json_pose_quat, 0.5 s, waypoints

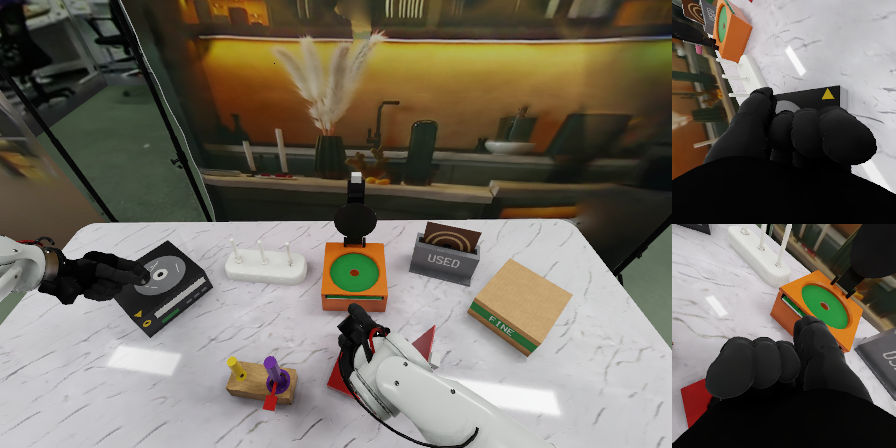R 428 -68 93, 100 -6 0, -1 -26 97, 0, tips 13 -142 183, 12 -160 185, 10 -130 121, 20 -128 110, 29 -125 98. L 477 387 160, 6 -98 -18, 35 19 -92, 0, tips -23 155 175, -29 170 178, -16 137 116, -2 136 108, 9 134 100. Camera 74 -30 702, 71 1 -71, -1 -100 -2
{"right": {"position": [0.428, -0.068, 0.093], "rotation": [0.446, 0.575, 0.415, 0.546], "gripper": 0.000, "thumb": [0.013, -0.142, 0.183], "index": [0.012, -0.160, 0.185], "middle": [0.010, -0.130, 0.121], "ring": [0.020, -0.128, 0.110], "little": [0.029, -0.125, 0.098]}, "left": {"position": [0.477, 0.387, 0.160], "rotation": [0.134, 0.118, 0.759, -0.627], "gripper": 0.000, "thumb": [-0.023, 0.155, 0.175], "index": [-0.029, 0.170, 0.178], "middle": [-0.016, 0.137, 0.116], "ring": [-0.002, 0.136, 0.108], "little": [0.009, 0.134, 0.100]}}

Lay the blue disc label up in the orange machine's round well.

{"left": {"position": [0.537, 0.397, 0.145], "rotation": [0.067, 0.009, 0.834, -0.548], "thumb": [-0.023, 0.156, 0.174]}}
